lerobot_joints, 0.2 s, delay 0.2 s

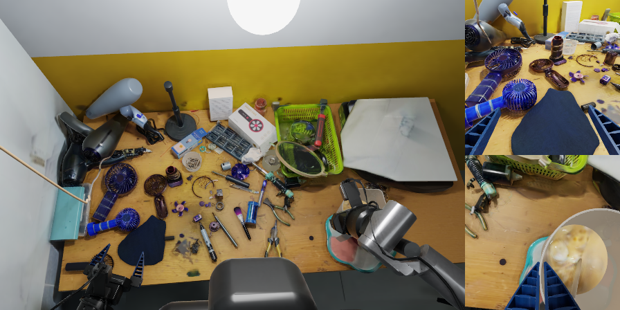R joints 6 -90 -16 -139 108 -78 125, 317 -338 148, 38 -3 -93, 23 -97 12, 4. L joints 54 12 26 -133 -69 -42 -8, 238 318 105, 93 -24 -28, -25 -97 0, 101. Camera 73 17 1111, 43 -2 -90, -3 -100 1
{"right_j1.pos": 5.9, "right_j2.pos": -89.9, "right_j3.pos": -16.5, "right_j4.pos": -139.5, "right_j5.pos": 107.8, "right_j6.pos": -78.1, "right_j7.pos": 124.6, "right_grip.pos": 4, "left_j1.pos": 53.8, "left_j2.pos": 11.9, "left_j3.pos": 26.3, "left_j4.pos": -133.3, "left_j5.pos": -69.0, "left_j6.pos": -42.3, "left_j7.pos": -8.1, "left_grip.pos": 100}

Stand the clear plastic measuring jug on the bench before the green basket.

{"right_j1.pos": -14.4, "right_j2.pos": -86.3, "right_j3.pos": -1.4, "right_j4.pos": -139.4, "right_j5.pos": 106.5, "right_j6.pos": -82.1, "right_j7.pos": 117.1, "right_grip.pos": 0, "left_j1.pos": 53.8, "left_j2.pos": 11.9, "left_j3.pos": 26.3, "left_j4.pos": -133.3, "left_j5.pos": -69.0, "left_j6.pos": -42.3, "left_j7.pos": -8.1, "left_grip.pos": 100}
